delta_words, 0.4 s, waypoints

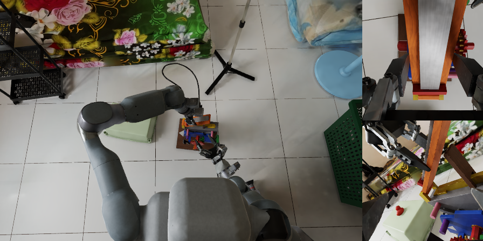R 112 1225 325, -52 7 85, 73 55 40, 100. L 83 1215 414, 38 92 -4, -11 0 -99, 50. Camera 1515, 0 95 32, 100 0 0

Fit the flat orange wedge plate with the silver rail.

R right 0 tipaway 0 open 1 L right 6 down 8 tipaway 1 tipleft 6 close 13
